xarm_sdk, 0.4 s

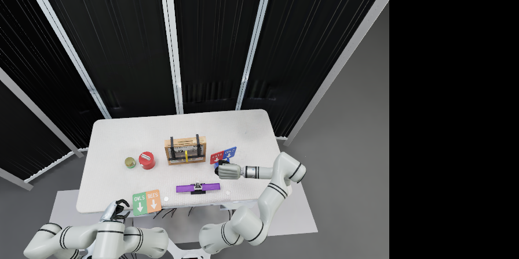R 348 -203 164, 55 11 -83, -20 98 0, 24, tips -16 97 109, -32 119 134, -29 87 77, -41 86 60, -60 81 54. L 188 291 59, 20 -94 -28, 97 23 -10, 24, tips 17 94 111, 41 115 137, 36 84 80, 49 85 63, 64 81 53. Camera -121 -46 1233, 55 -2 -83, -6 -100 -1
right.set_servo_cartesian([348.5, -203.1, 163.8, -179.9, 34.0, -168.2])
right.set_gripper_position(198)
right.move_thumb(-15.7, 97.1, 109.0)
right.move_index(-32.2, 118.9, 133.5)
right.move_middle(-28.6, 86.8, 77.4)
right.move_ring(-40.9, 85.9, 60.0)
right.move_little(-59.8, 80.7, 54.4)
left.set_servo_cartesian([188.1, 290.7, 59.0, -159.9, 72.9, 122.7])
left.set_gripper_position(202)
left.move_thumb(16.5, 94.4, 110.9)
left.move_index(41.4, 114.7, 137.2)
left.move_middle(35.5, 84.2, 80.4)
left.move_ring(48.5, 85.3, 63.3)
left.move_little(64.3, 81.2, 53.4)

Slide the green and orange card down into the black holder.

right.set_servo_cartesian([348.6, -203.2, 163.7, -179.9, 34.0, -168.2])
right.set_gripper_position(231)
right.move_thumb(-15.6, 97.2, 108.7)
right.move_index(-32.2, 118.6, 133.4)
right.move_little(-59.9, 80.7, 54.5)
left.set_servo_cartesian([167.9, 280.0, 52.4, -113.7, 72.3, 179.0])
left.set_gripper_position(177)
left.move_thumb(16.6, 94.4, 111.0)
left.move_index(41.4, 114.7, 137.3)
left.move_little(64.2, 81.2, 53.3)
